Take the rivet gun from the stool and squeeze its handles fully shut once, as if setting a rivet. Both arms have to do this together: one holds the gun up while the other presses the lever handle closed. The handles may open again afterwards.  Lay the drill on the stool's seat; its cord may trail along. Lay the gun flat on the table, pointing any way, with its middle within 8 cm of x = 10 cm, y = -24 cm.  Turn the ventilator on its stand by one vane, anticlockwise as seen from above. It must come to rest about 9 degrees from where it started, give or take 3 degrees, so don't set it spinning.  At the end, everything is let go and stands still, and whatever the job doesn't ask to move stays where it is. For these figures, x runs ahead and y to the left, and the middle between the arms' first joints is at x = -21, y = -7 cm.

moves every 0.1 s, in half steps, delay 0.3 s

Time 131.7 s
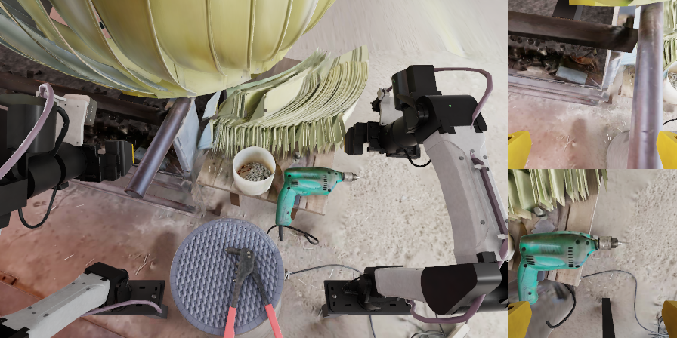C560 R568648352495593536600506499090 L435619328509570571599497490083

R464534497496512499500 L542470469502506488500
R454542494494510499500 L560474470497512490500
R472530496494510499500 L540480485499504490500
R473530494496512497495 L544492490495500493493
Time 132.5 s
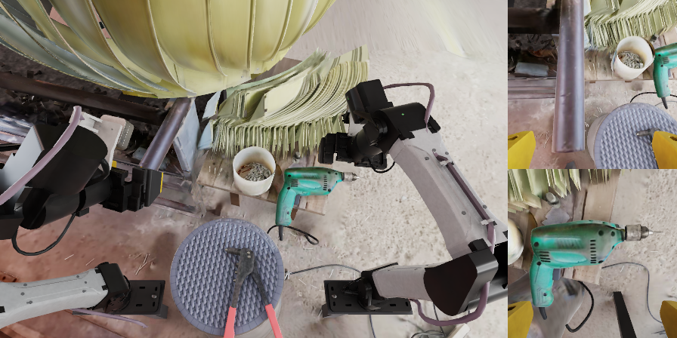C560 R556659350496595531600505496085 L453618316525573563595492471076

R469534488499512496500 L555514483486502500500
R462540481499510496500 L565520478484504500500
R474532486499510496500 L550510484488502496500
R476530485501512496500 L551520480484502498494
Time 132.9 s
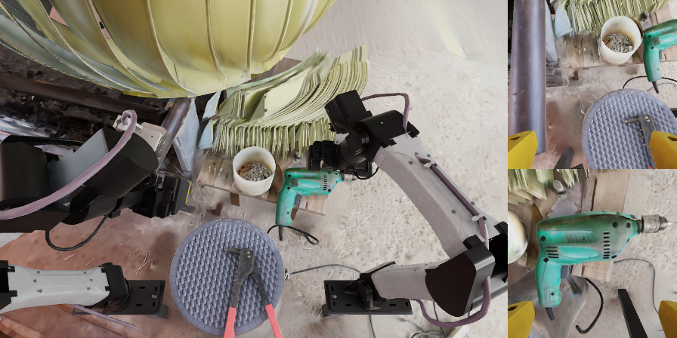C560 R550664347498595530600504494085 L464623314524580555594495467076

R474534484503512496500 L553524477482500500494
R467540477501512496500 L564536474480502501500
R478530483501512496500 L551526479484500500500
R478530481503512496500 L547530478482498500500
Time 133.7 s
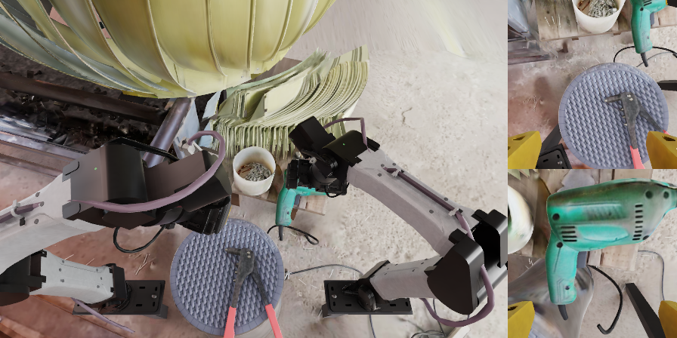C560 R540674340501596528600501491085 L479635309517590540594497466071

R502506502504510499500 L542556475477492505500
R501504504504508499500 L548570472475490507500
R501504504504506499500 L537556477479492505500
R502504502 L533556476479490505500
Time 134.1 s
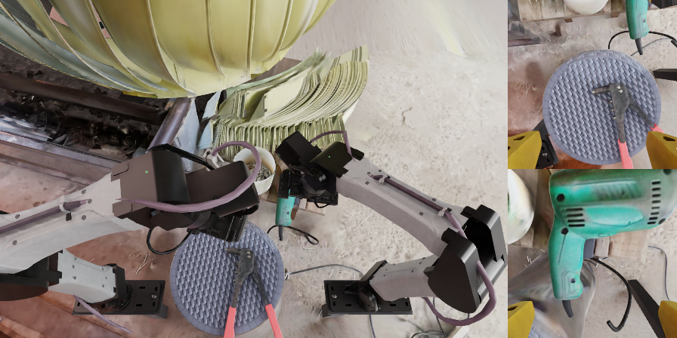C560 R537678337503596528599500489085 L487644306512595529595497468071

R502504502 L534560474477488505500
L536572472475488509500
L527560475479490507500
L521548479481490504500
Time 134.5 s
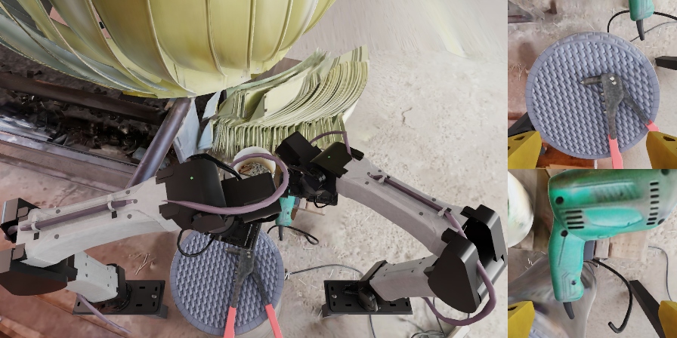C560 R537678337503596529599500487085 L492652303507598520596499472071

L519538480484490502500
L516540482485490504500
L516538486485490504500
L514532488488492502500
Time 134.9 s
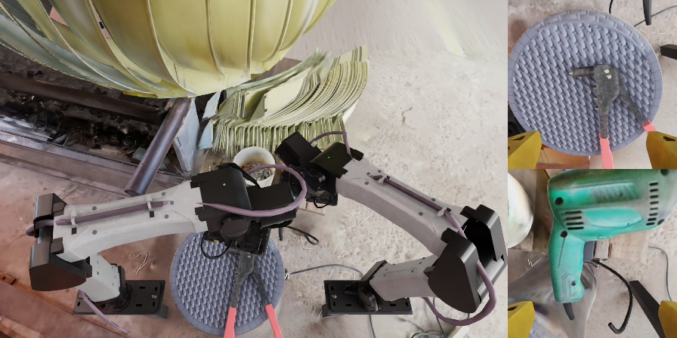C560 R537678337504596529599500487085 L496662301501599511597501477071

L511524489490494501500
L509522491492494501500
L509522493492494503500
L509522493492494503500
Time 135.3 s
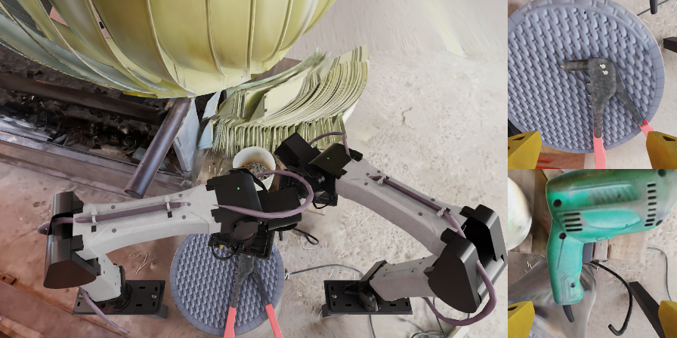C560 R537678337505595530599500486085 L497668299498600504598502481071

L509522493494494503500
L509516495496494501500
L506510497
L504508497
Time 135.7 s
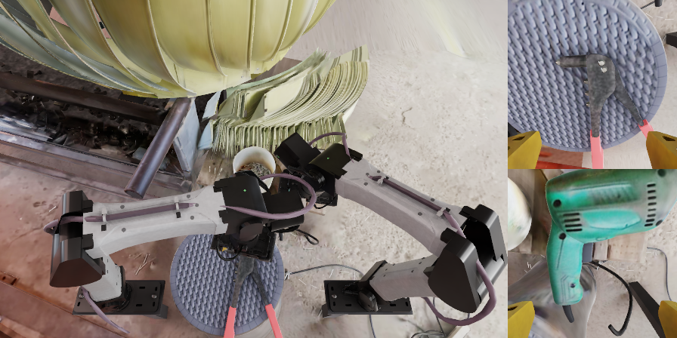C560 R537678337505595530599499486085 L498670298497600501598503483071

L504506499
L504506499
L504506499
L506504499
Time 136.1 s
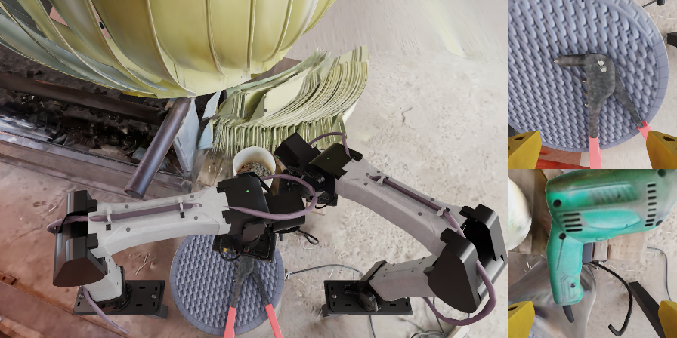C560 R537678337505595530599499486085 L498671298496600500599504484071

L504504499
L504504499
L504504499
L504504499
L506504499
L504504499
L504504501
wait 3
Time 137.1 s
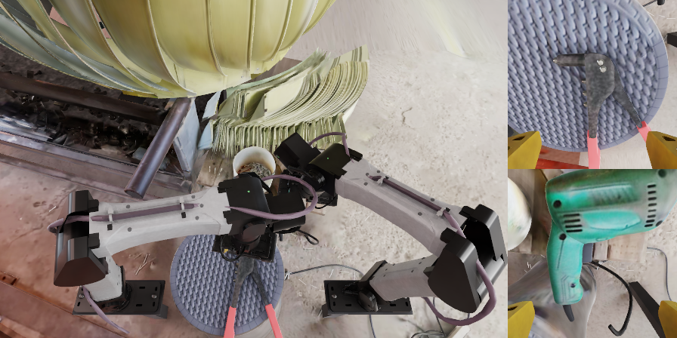C560 R537678337505595530599499486085 L499672297496600500599504485071

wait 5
L500530498
L502560498
L492552497
L490554497497498504500
L496564497
L494552497
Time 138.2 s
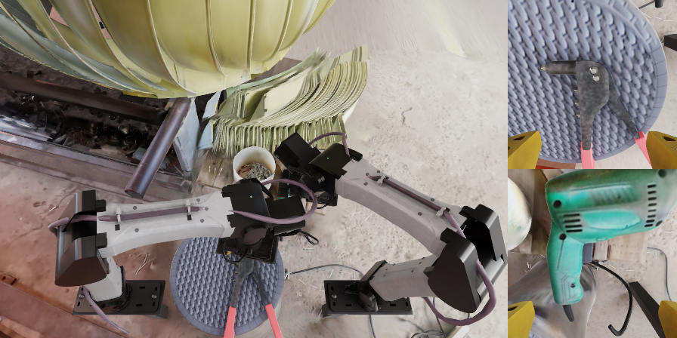C560 R537678337505595530599499486085 L500678298497600500599503485071

L490558497499498504500
L496560499
L492554497499496504500
L488548496499498506500
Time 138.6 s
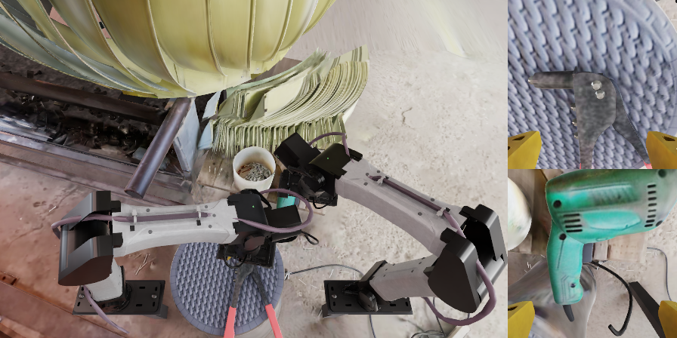C560 R537678337505595530599499486085 L500688297498600499599502486071

L494540499
L494536499
L492532497
L494526497
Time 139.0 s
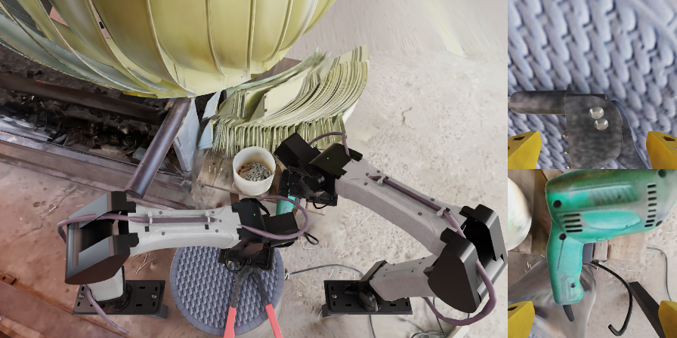C560 R537678337505595530599499486085 L500697297498600499599502487071

L494522499
L496518497
L494524497
L490524497
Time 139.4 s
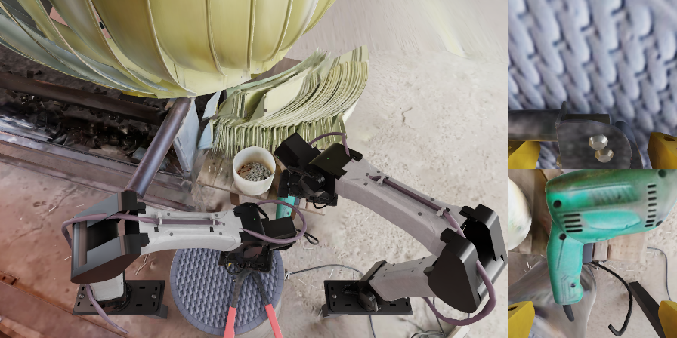C560 R537678337505595530599499486085 L499701297497600499599502488071

L490522497
L488522496499500506460
L488522498499500506460
L486522498499500506460
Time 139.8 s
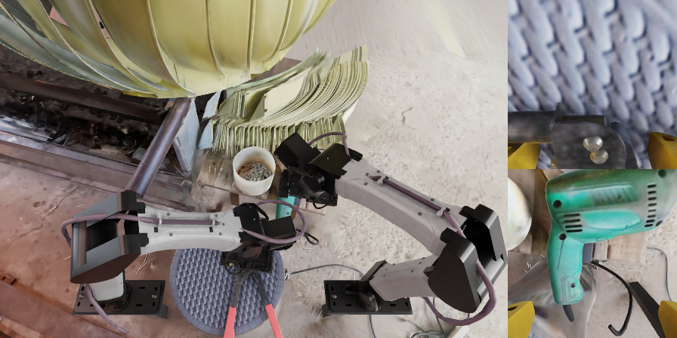C560 R537678337505595530599499486085 L500701297499600499599501488070

L488522496499500506465
L488522496499500506466
L488522496499500506466
L492516497499500506490
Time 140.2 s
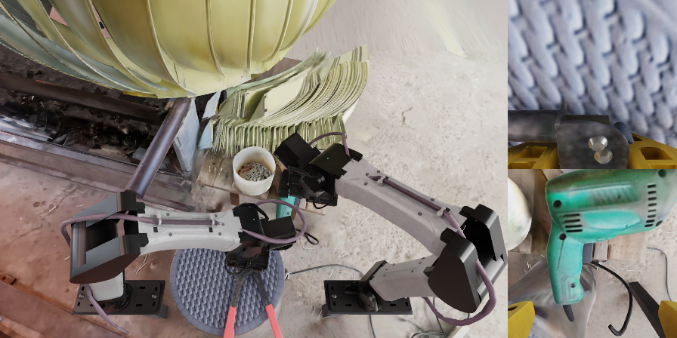C560 R537678337505595530599499486085 L500701298499600500599501488035

L496510499499500506490
L496510499499500506490
L496510499
L496510499
L496510499
L496510499
L496510499
L496510499
L496510499
L496488499
L496464499
L502434500498500498490
L516408502500500488490
L534384502501500474490
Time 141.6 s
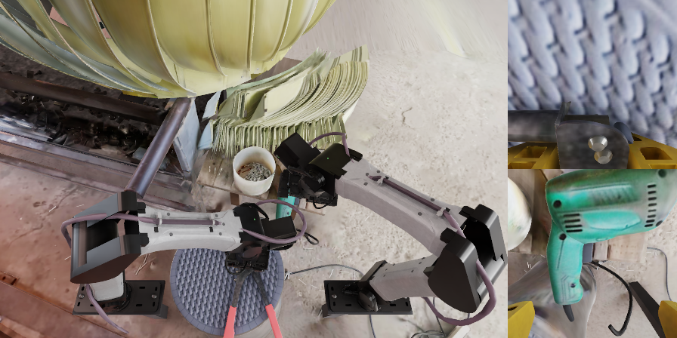C560 R537678337505595530599499486085 L499701297496600499599504489035

L538396501502500472490
L536386499501498462490
L537382497500496456490
L533376494498494453490
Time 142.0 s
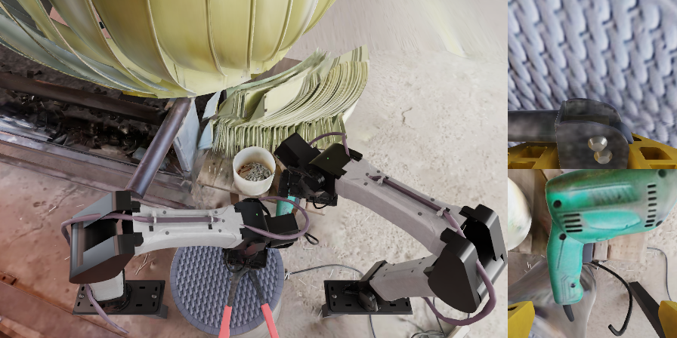C560 R537678337505595530599499486085 L498695298493600499599507489034

L535366493497492449490
L535362493495492447490
L531366492495494449490
L531362492495494449490
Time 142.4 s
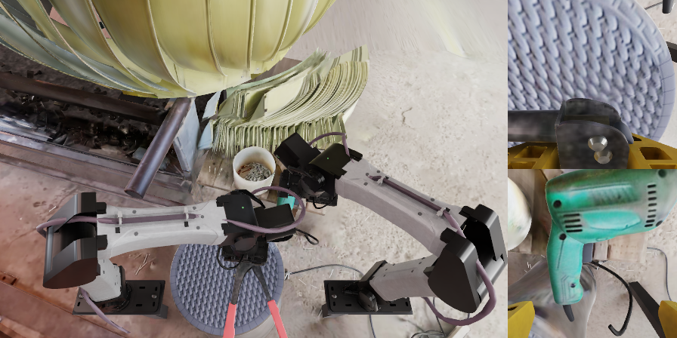C560 R537678337505595530599499486085 L500684298507600502599493491034

L531356492495494447490
L529358492495494447490
L526352489495494445490
L524348489495496443490
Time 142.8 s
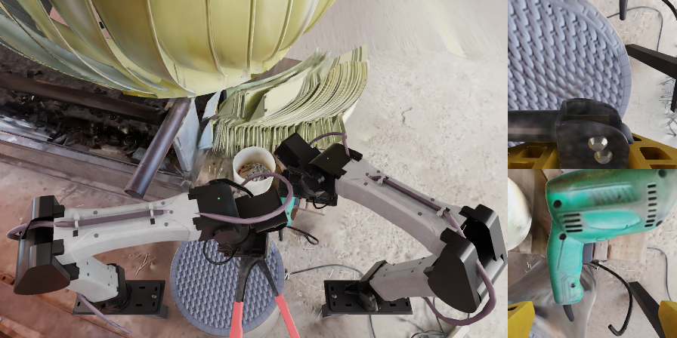C560 R537678337505595530599500486085 L503670298525597502597475495034

L524348489495496443490
L520342488495496443490
L516340488495498443490
L514338486496498441490
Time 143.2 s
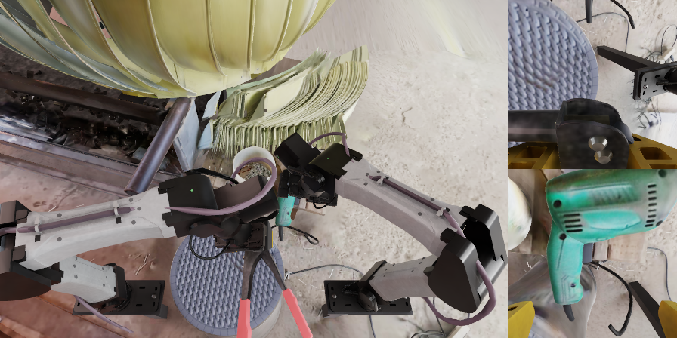C560 R537678337505595530599500486085 L505659298539592503592461498034

L510334485496498441490
L504332482496500441490
L500330482496500441490
L498358482496502451490
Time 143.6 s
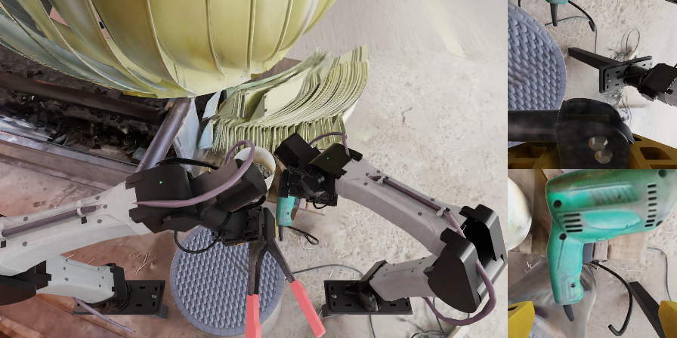C560 R537678337505595530599500486085 L508644299556582504582443501034

L494386481495502461490
R496500497502500498500 L492380481497504459490
R491500495506500499500 L490358483498502451490
R489500492508500497500 L488330480500502441490
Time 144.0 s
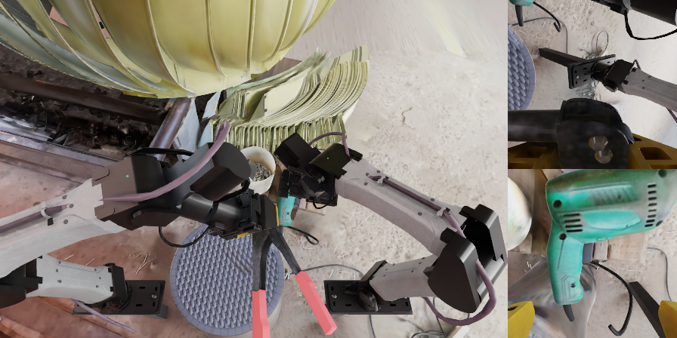C560 R537678337505595530599500486085 L509632298567574504574432502034

R496500497508504497500 L485346478499502447490
R506498503508506497500 L481374475497504459490
R500498502514508498500 L479374475497504459490
R490498497519508496500 L479358479498504453490
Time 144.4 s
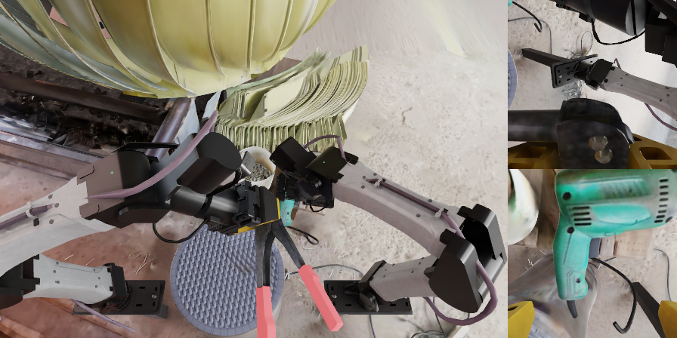C560 R534679335504595531599500489085 L510622299576564506564424503034

R487494492523508497500 L473336476499504445490
R496490499519510496500 L471350474500504452490
R505490505516510498500 L469374472499506460490
R501488504518510498500 L467370472500506458490
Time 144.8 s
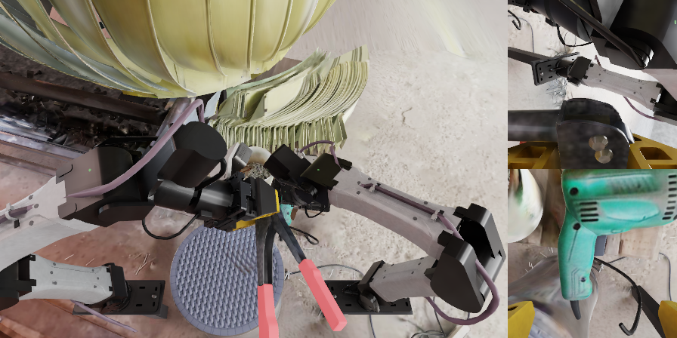C560 R531680334504593536600499490085 L510615299582557506557418504034

R492490499523508497500 L465354473500506452490
R494488501520508499500 L465362473502506456490
R496490501522510499500 L458350468502506452490
R501492504518510498500 L458372466501506460490
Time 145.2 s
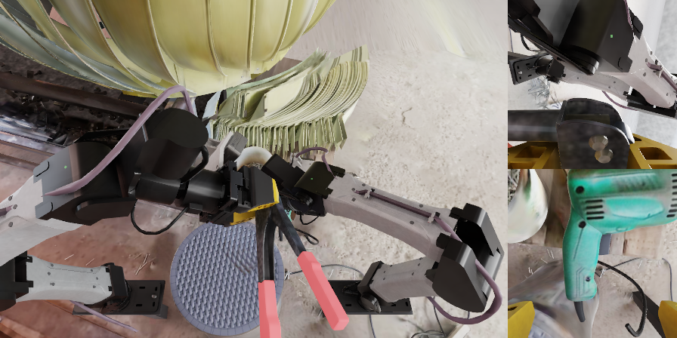C560 R530681333506592540599498489085 L510607298586550505550414505034

R496492501520510499500 L454358468502506454490
R492492501524510499500 L448346467503506450490
R496492501520510499500 L450360467502506456490
R498496502519510496500 L444358462502506456490
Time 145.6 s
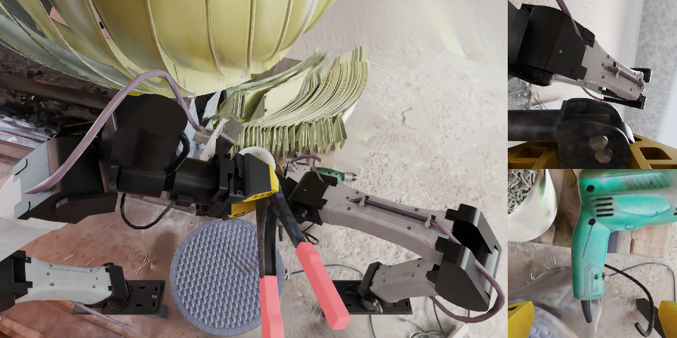C560 R527681331506589546599499489085 L509598298591541505541409504034

R501496506517510496500 L446374465503508460490
R503496506515508496500 L446374467504506458490
R507494511512508498500 L444376466503506460490
R509494511510508499500 L442378464503506462490
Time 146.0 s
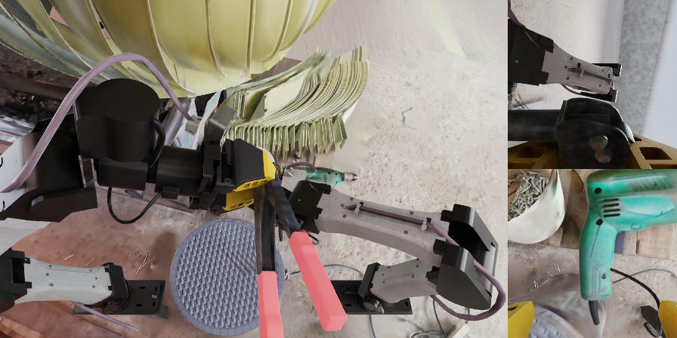C560 R524680329507585552599499488085 L508587297596529504529404504034

R507494509508506499500 L440382464505506462490
R507496509508506499500 L444392464505506464490
R507494509508506499500 L446402467504506468490
R507494509508506499500 L446404469504504468490
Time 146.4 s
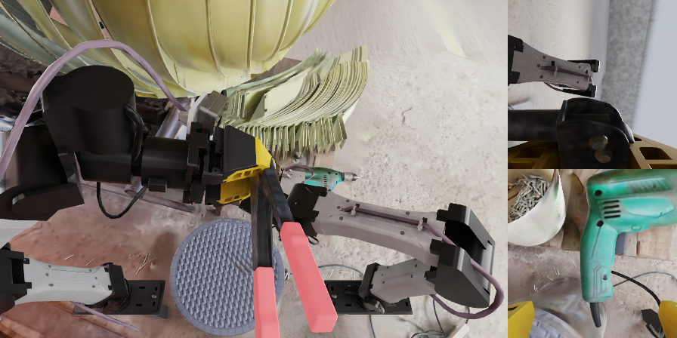C560 R524680329508584554599499487085 L506579297598521504521402504034

R507494507506506499500 L446402469504504468490
R507494507506504499500 L446404469504504470490
R507496507506504499500 L444404468504504470490
R507494507506504499500 L447412471504504472490
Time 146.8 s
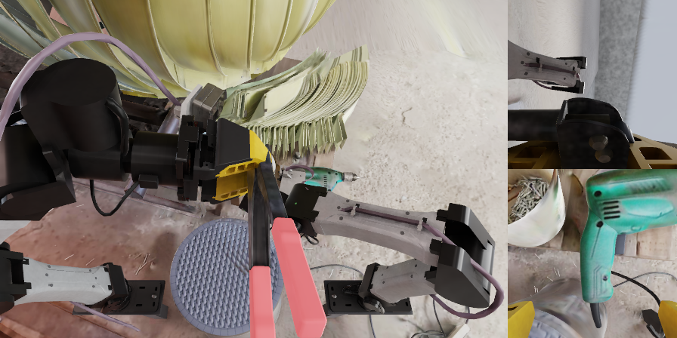C560 R524680330508584554599499487085 L506576296598518503517402503034

R507494507506504499500 L451424471503504474490
R505494507506504499500 L455428474503504476490
R505494507506504499500 L455430474503502476490
R507494507506504499500 L455432474503502478490
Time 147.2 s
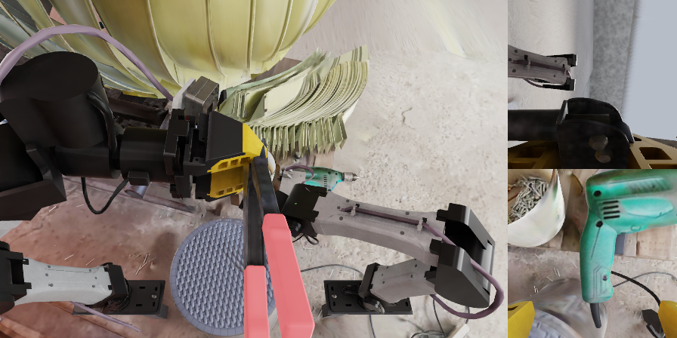C560 R524680330508584554599499487085 L504573295599514502514401503034

R507494507506504499500 L455434474505502478490
R507494507506504499500 L455434474505502478490
R507494507506504499500 L455434474505502478490
R507494507506504499500 L453434474505502478490
R505494507506504499500 L455434474505502478490
R503496504504504499500 L457438476505502480490
R503496504 L462444479502502482490
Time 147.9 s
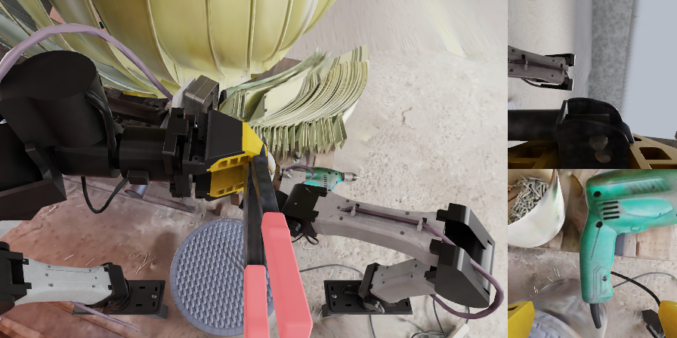C560 R525680330508583555599499486085 L504572295599513502513401503034

R502498502 L466450479502502484490
L466454481502502484490
L468454482502502484490
R501528504 L468454482502502484490
